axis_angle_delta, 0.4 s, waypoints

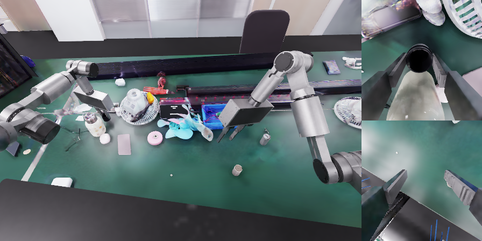R 501 -109 204, -17 30 -94, 47 -81 -34, 55. L 666 477 50, 7 -2 -100, -24 -97 0, 35. Base. Head 8 52. Camera 144 8 740, 61 8 -78, 13 -99 0

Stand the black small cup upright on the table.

right position: 0.0 0.0 0.0; rotation: -0.02 0.73 -0.68 0.1; gripper: 5.6
left position: -4.8 -7.9 12.1; rotation: 0.28 -0.37 0.89 0.8; gripper: 2.6
base: 0.0 0.0 0.0
head: 0.0 -0.1
